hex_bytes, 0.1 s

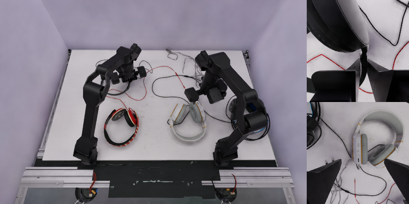R 239 802 483, -2 99 -10, -93 -6 -37, 86. L -124 921 666, -6 99 9, 95 3 32, 8. Camera 959, 1 86 50, 100 -1 0

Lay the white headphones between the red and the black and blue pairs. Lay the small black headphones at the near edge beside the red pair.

8008008008008008000007FC7D8798800800800FFF
